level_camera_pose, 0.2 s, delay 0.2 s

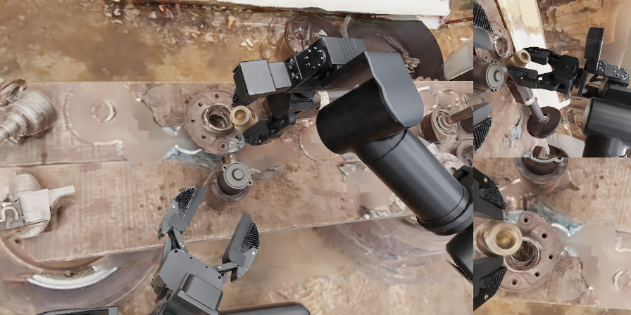R 184 617 344, -28 96 5, -32 -15 93, 46. L 135 552 160, 43 18 88, 89 4 -45, 67. Camera 713, 25 89 38, 96 -27 0
R546654336472596505468485593046 L534638290543518588589504455067

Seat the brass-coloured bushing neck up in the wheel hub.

R541654339463593500480492598000 L534638290543518588589504455068
